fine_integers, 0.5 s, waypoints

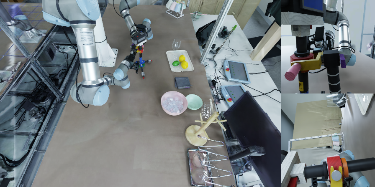R 343 -147 214, 35 94 -1, -13 4 -99, 18. L 336 -35 178, -28 -93 -23, -96 28 1, 38. Camera 439 -1150 1009, -3 58 -82, 100 6 0
34250,-14748,21368,-15352,3854,-1805,1826,33611,-3496,17772,11418,-15121,8869,3781

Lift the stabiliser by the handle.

34241,-14784,21421,-15391,3734,-1768,0,31522,-10410,16851,11459,-14259,8016,3766
